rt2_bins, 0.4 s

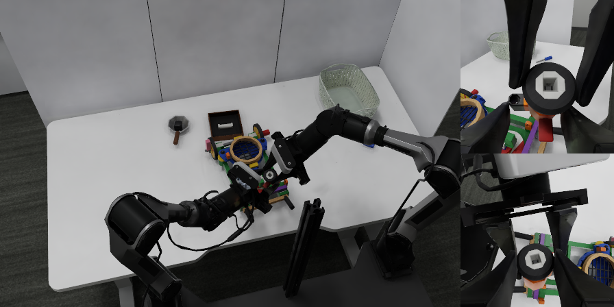R 183 -11 234, 1 58 -81, 94 28 21, 35. L 197 -5 187, 48 -81 -32, -87 -49 -7, 48. Camera -433 230 1231, 57 -12 -81, -21 -98 0

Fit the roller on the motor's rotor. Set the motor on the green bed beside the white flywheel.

0 130 126 121 128 128 128 255 128 129 128 128 128 128 244
